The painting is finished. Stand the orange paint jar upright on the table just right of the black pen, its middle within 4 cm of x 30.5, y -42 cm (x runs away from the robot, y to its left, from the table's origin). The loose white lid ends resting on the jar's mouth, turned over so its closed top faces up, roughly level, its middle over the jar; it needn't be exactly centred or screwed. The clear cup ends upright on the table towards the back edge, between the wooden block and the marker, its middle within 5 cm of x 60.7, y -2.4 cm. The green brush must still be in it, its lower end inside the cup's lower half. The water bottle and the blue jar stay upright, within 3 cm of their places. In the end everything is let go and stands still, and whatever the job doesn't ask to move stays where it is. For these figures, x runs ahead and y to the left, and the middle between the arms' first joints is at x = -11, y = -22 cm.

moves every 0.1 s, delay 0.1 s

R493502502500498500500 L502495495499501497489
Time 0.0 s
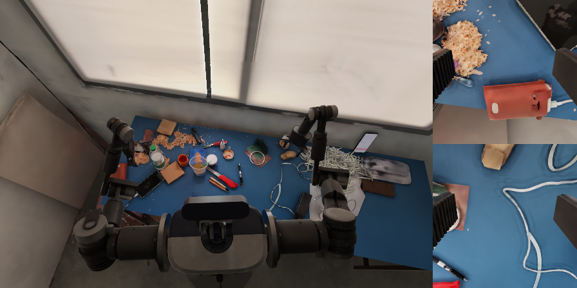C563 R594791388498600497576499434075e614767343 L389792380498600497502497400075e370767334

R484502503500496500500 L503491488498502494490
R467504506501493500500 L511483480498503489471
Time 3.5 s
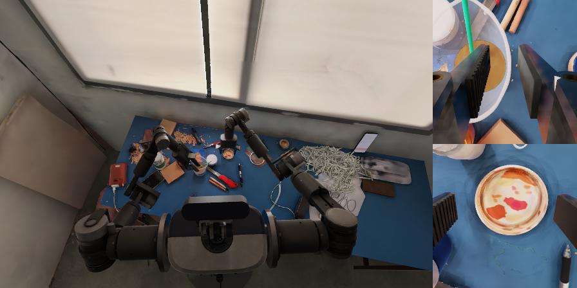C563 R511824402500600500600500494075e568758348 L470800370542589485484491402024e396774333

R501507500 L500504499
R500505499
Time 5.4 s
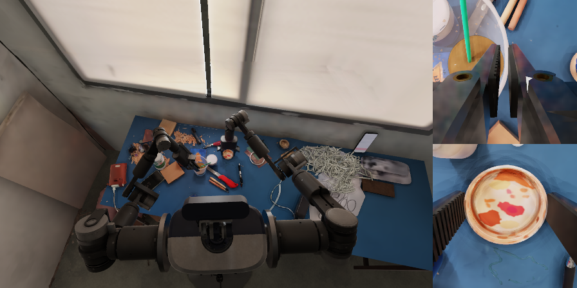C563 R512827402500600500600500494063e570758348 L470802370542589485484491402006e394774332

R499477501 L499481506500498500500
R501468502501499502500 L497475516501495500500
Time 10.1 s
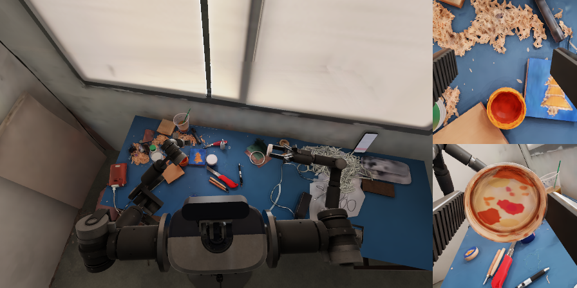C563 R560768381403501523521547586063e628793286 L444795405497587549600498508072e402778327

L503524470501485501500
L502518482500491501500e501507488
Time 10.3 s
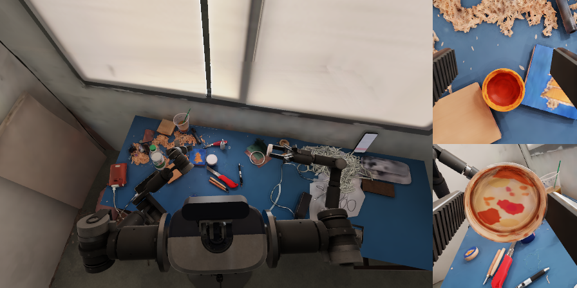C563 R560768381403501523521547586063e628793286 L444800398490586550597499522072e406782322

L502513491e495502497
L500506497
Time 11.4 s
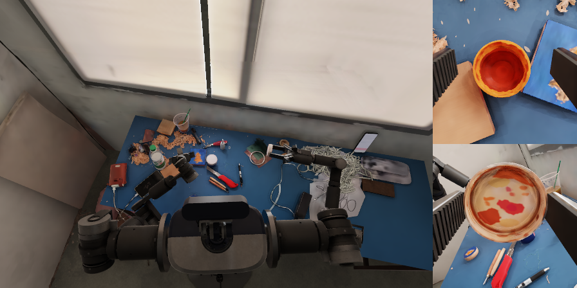C563 R560768381403501523521547586063e628793286 L446812394487586549596499527072e404786315

L499522498
L499518498
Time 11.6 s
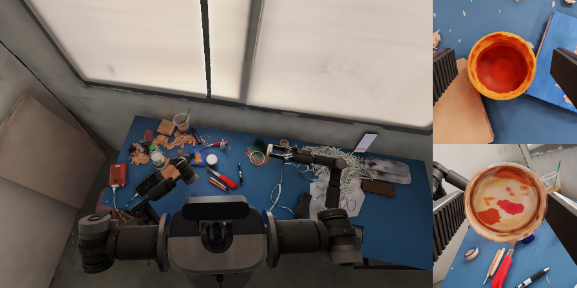C563 R560768381403501523521547586063e628793286 L445817394487586549596499527072e402788313

L499512499
L499508499
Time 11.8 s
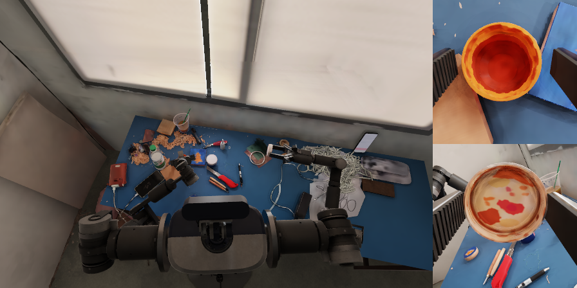C563 R560768381403501523521547586063e628793286 L445820394487586548596499527072e401788312

L499504500500499500495
L499501500500499500495e496498503
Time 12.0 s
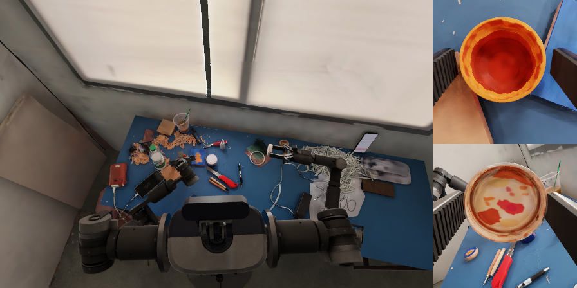C563 R560768381403501523521547586063e628793286 L445821393487586548596499528072e401789311

L501500500500500500495e496498504
L500499501500501500490
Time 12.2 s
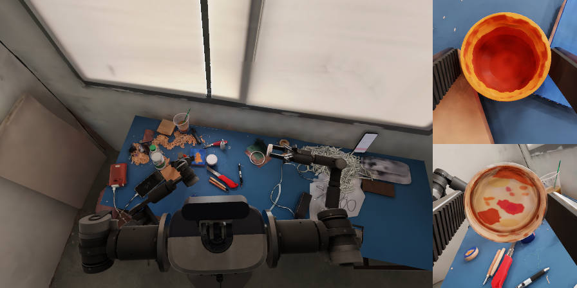C563 R560768381403501523521547586063e628793286 L445822393486587548596500528068e400789311

L500500500500500500490
L499500500500500500490
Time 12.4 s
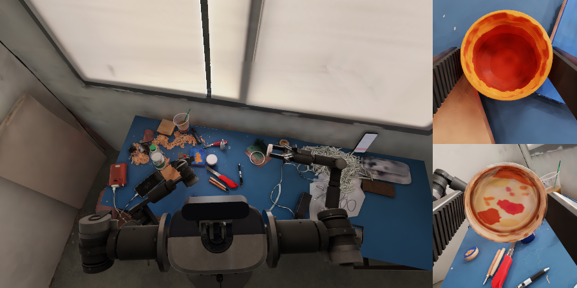C563 R560768381403501523521547586063e628793286 L445822393486587548596500528063e400789311

L501500500500500500490
L500500500500500500495
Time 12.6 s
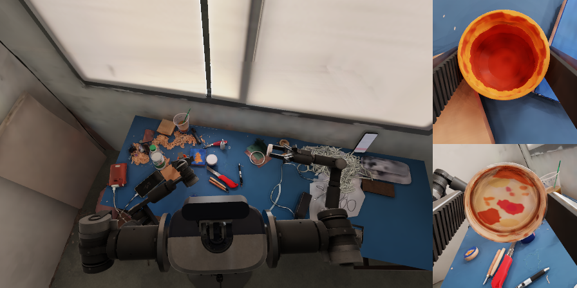C563 R560768381403501523521547586063e628793286 L445822393486587548596500528060e400789311

L500496500500500500495
L500493500500500500495
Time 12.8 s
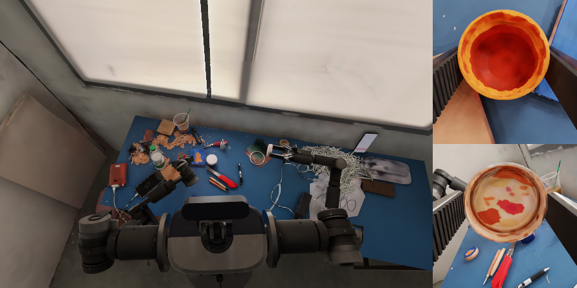C563 R560768381403501523521547586063e628793286 L445822393486587548596500528060e400788311

L506485499500502500505
L510479497500504500500
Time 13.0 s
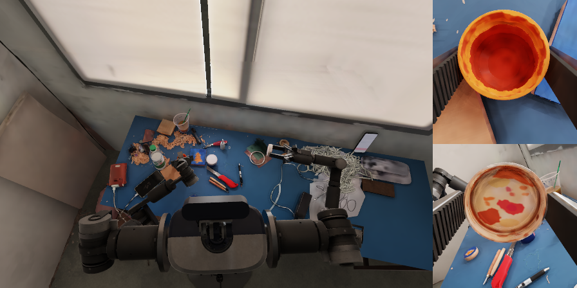C563 R560768381403501523521547586063e628793286 L445820393486587548596500528060e400788312

L521475493500509499500
L530473489500513499500
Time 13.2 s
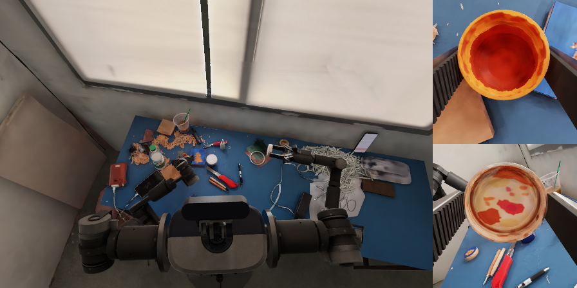C563 R560768381403501523521547586063e628793286 L447816392488587548597500524060e402787314

L541475486501517499500
L549478483501520499500
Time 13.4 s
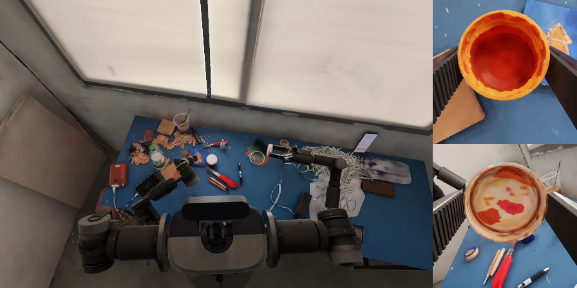C563 R560768381403501523521547586063e628793286 L454810389494587549599500513060e404786316

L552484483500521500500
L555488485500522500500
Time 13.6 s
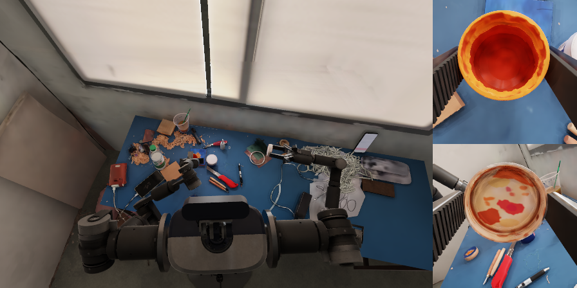C563 R560768381403501523521547586063e628793286 L465806386501587549600500498060e408784318

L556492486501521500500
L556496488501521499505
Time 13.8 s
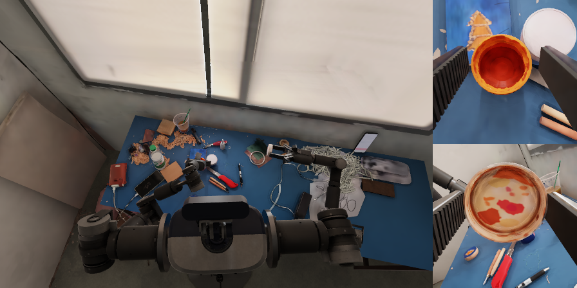C563 R560768381403501523521547586063e628793286 L476804383509587549598500481055e411783319

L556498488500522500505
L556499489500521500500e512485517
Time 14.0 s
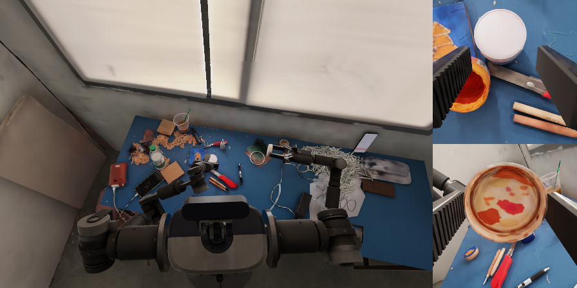C563 R560768381403501523521547586063e628793286 L489804380518587547594499465053e414781321

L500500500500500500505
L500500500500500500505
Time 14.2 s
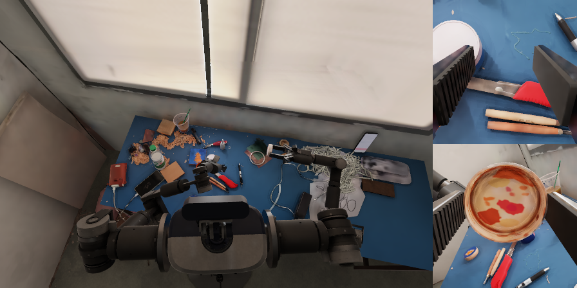C563 R560768381403501523521547586063e628793286 L498803379523587544589499455048e416779324

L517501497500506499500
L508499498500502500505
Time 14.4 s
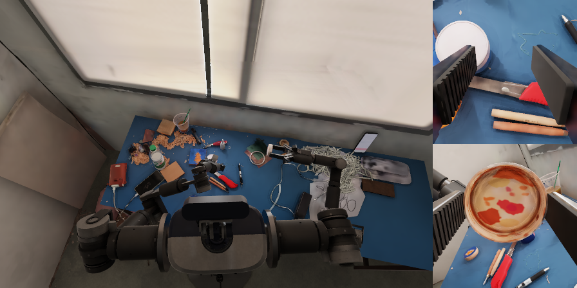C563 R560768381403501523521547586063e628793286 L498804379524587544589499454045e415778324

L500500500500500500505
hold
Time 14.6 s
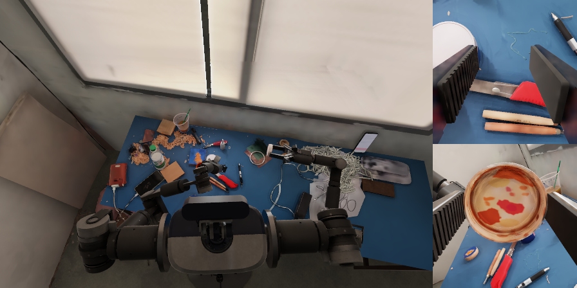C563 R560768381403501523521547586063e628793286 L500804378525587543588499452042e416778324

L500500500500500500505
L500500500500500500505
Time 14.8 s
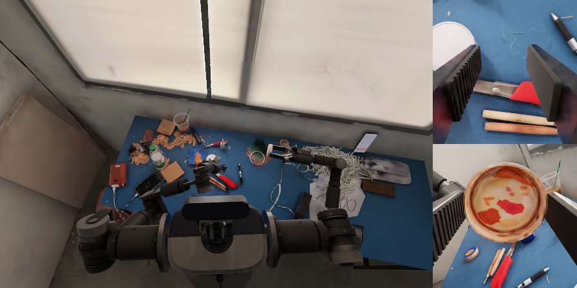C563 R560768381403501523521547586063e628793286 L500804378525587543588499452038e416778324

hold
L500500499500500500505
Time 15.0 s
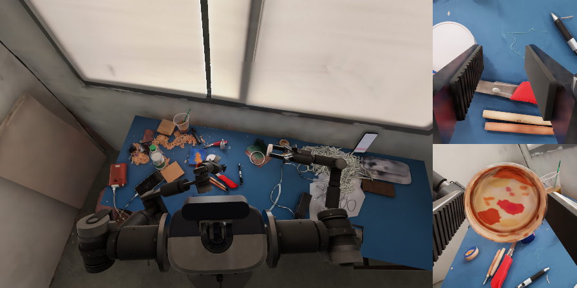C563 R560768381403501523521547586063e628793286 L500804378525587543588499452034e416778324

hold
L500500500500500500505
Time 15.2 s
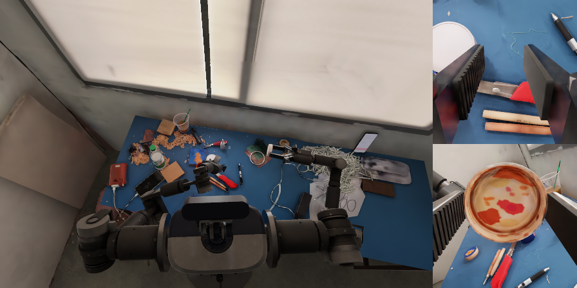C563 R560768381403501523521547586063e628793286 L500804378525587543588499452032e416778324

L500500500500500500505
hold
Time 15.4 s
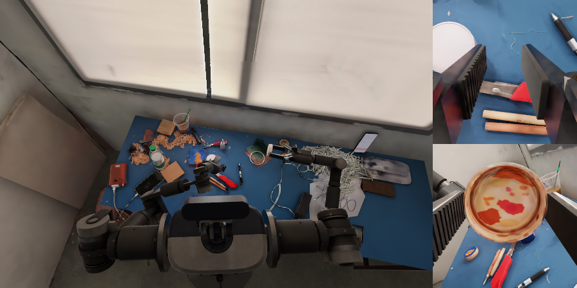C563 R560768381403501523521547586063e628793286 L500804378525587543588499452029e416778324

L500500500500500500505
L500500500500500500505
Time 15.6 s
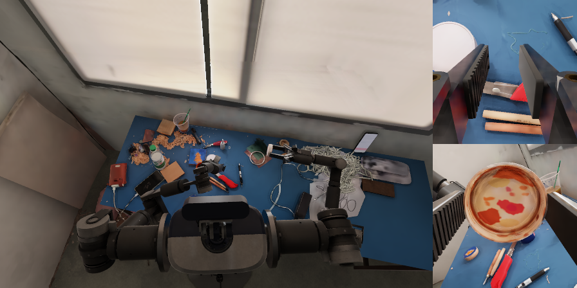C563 R560768381403501523521547586063e628793286 L500804378525587543588499452025e416778324

hold
L500500500500500500505
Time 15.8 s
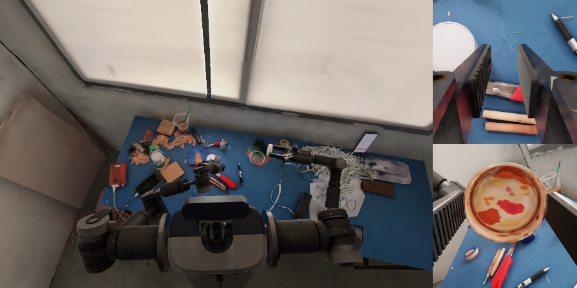C563 R560768381403501523521547586063e628793286 L500804378525587543588499452021e416778324

hold
L500500500500500500505
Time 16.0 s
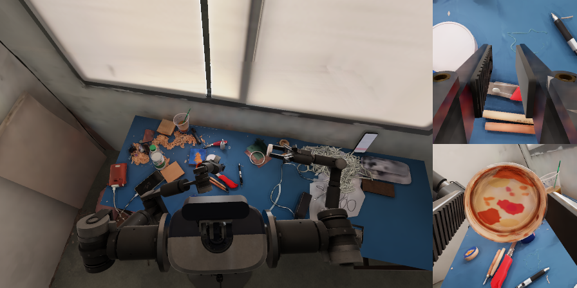C563 R560768381403501523521547586063e628793286 L500804378525587543588499452018e416778324

L500500500500500500505
hold
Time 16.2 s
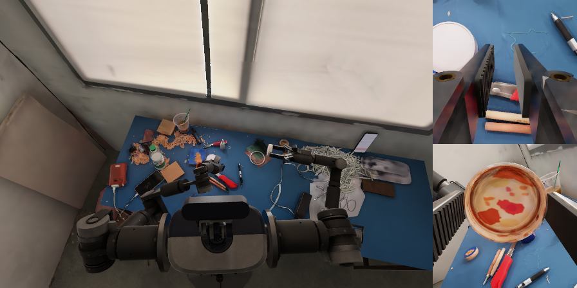C563 R560768381403501523521547586063e628793286 L500804378525587543588499452015e416778324

L500500500500500500505
L500500500500500500505
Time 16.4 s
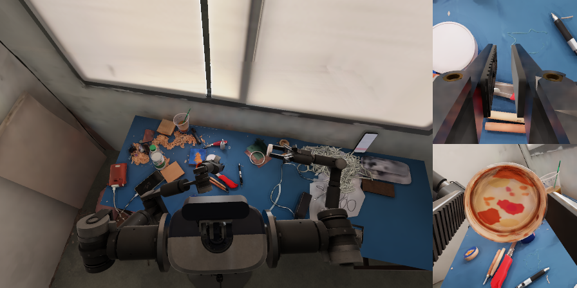C563 R560768381403501523521547586063e628793286 L500804378525587543588499452012e416778324

hold
L500500500500500500505
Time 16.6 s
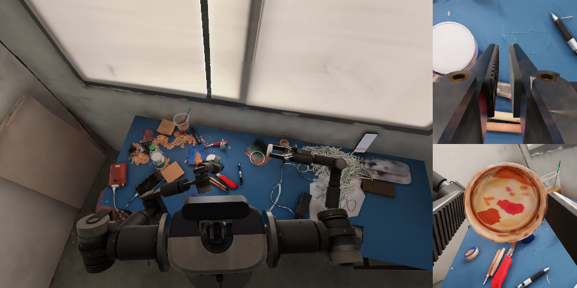C563 R560768381403501523521547586063e628793286 L500804378525587543588499452008e416778324

hold
L500500500500500500505
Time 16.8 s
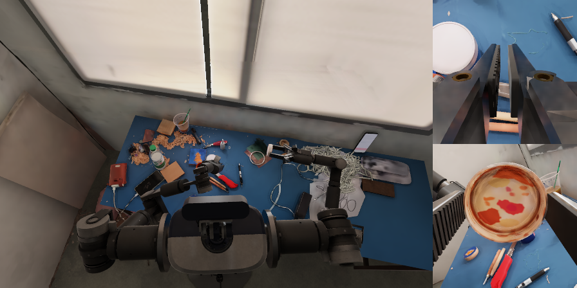C563 R560768381403501523521547586063e628793286 L500804378525587543588499452005e416778324

L500500500500500500505
hold
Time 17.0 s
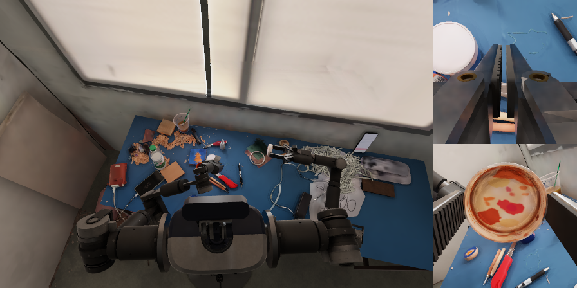C563 R560768381403501523521547586063e628793286 L500804378525587543588499452002e416778324

L500500500500500500505
hold
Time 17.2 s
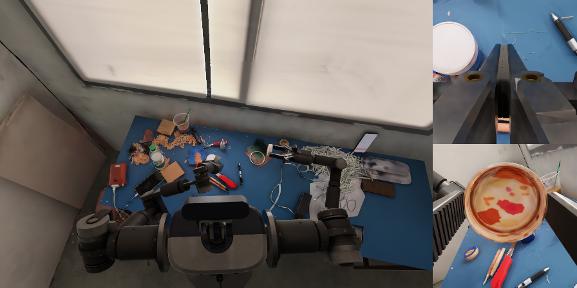C563 R560768381403501523521547586063e628793286 L500804378525587543588499452000e416778324

hold
L495500500500500501540
L491500501500499501540
L481500502501497501540
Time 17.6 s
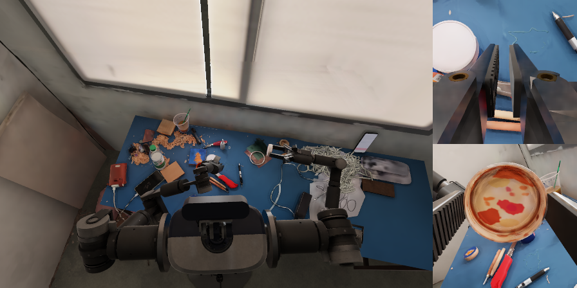C563 R560768381403501523521547586063e628793286 L499804378524587543588499453018e416778324

L471500502502495503540
L464501502502494504533e480502502
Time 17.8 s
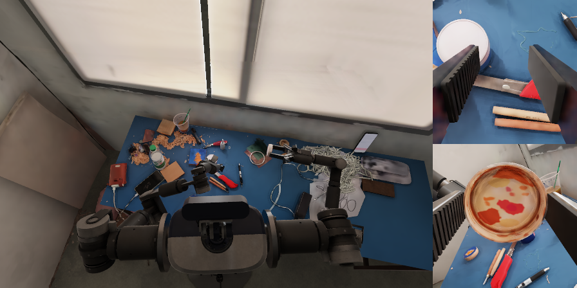C563 R560768381403501523521547586063e628793286 L494803379522586545589501455047e413779325

L462501502502495503521e477503501
L463500503502495503508
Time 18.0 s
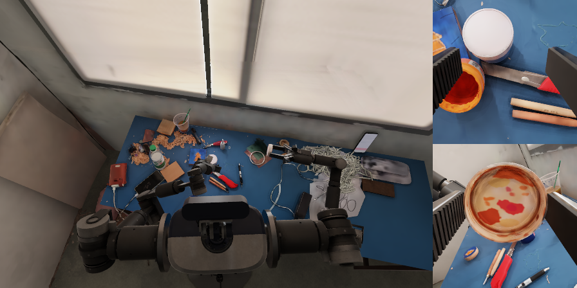C563 R560768381403501523521547586063e628793286 L486803379518586547591504459069e410779324

L466501503501495503500
L477501502501497502500
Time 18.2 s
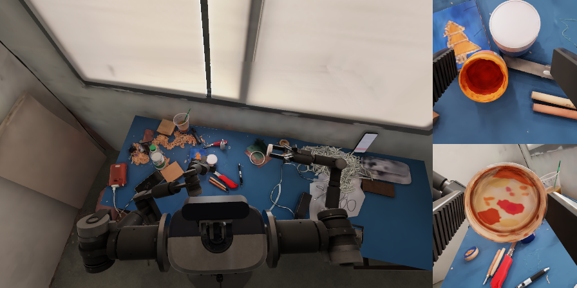C563 R560768381403501523521547586063e628793286 L479803379514586549592507462073e406780324

L485500501501498501500
L493501500
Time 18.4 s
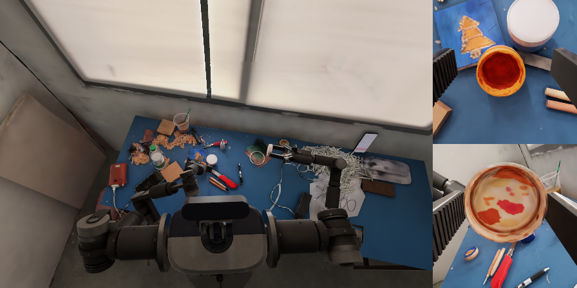C563 R560768381403501523521547586063e628793286 L474803380511586550593509465073e404781323

L499502498e499499501
Le498497505
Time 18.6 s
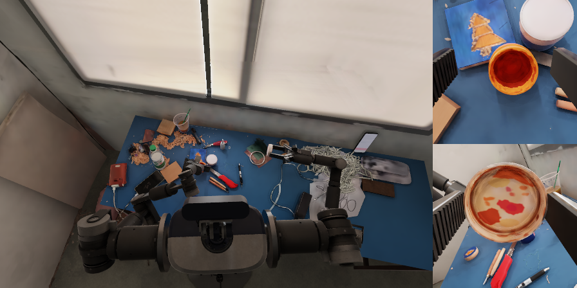C563 R560768381403501523521547586063e628793286 L472803380510586551594509466073e404782321

Le498497505
Le498497505
L501504498501501501500
L502507497503503501500
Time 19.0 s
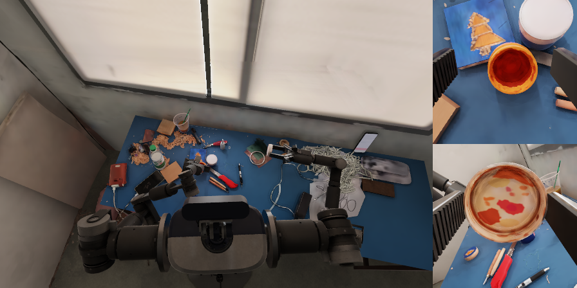C563 R560768381403501523521547586063e628793286 L472804380510586551594509466073e404783320

L502516496504506501500
L504524494503506501500e487513477
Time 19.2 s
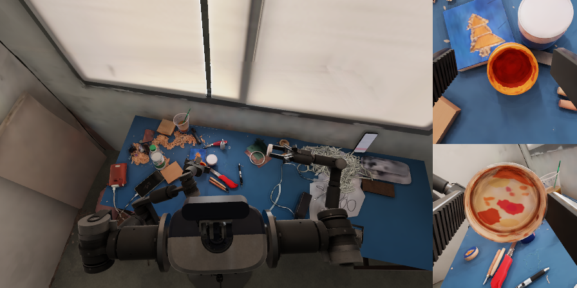C563 R560768381403501523521547586063e628793286 L473805380511584553592512463073e404785316

L501527497502504502500e483507488
L498526502501503502500
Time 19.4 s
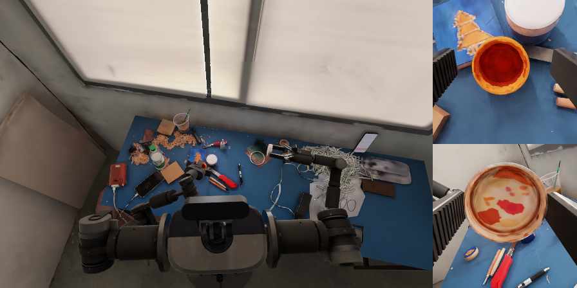C563 R560768381403501523521547586063e628793286 L475810379514583554590512459073e402788311

L498522503
L498519504
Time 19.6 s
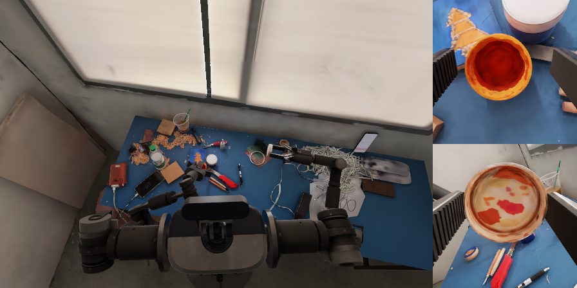C563 R560768381403501523521547586063e628793286 L475814379514582555590513458073e400789310

L499512503e501505489
L498507501e503505489
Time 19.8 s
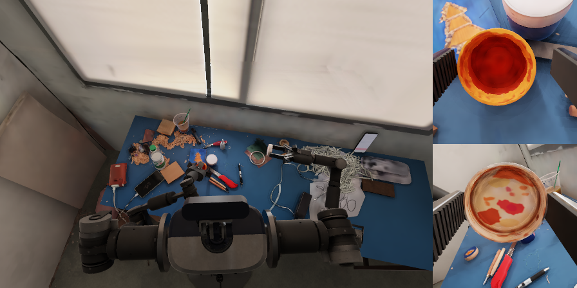C563 R560768381403501523521547586063e628793286 L474818380513582555589514457073e398790309

L500505499500499500495
L500502500500499500495
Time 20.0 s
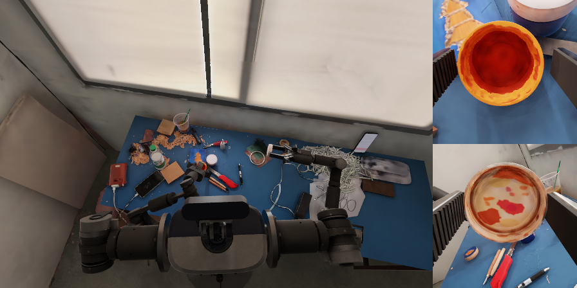C563 R560768381403501523521547586063e628793286 L474819381513582555590514458073e399790307

L500501500500500500495
L500500500500500500490
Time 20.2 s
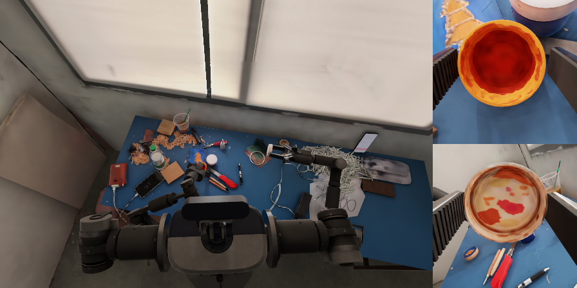C563 R560768381403501523521547586063e628793286 L474820381513582555590514458069e399791306

L500500500500500500490
L500500500500500500490
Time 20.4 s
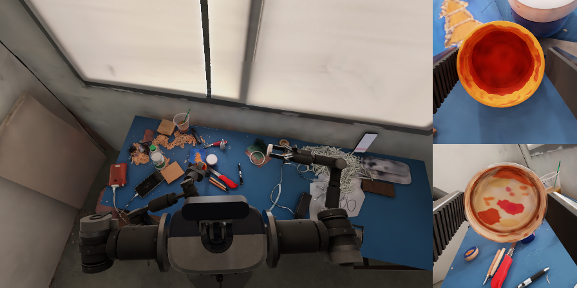C563 R560768381403501523521547586063e628793286 L474820381513582555590514458063e399791306

L500500500500500500490
L500500500500500500495
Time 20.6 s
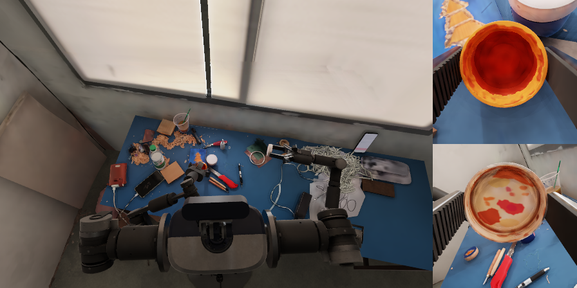C563 R560768381403501523521547586063e628793286 L474819381513582555590514458060e399791306

L500496499500500500495
L500493499500500500495
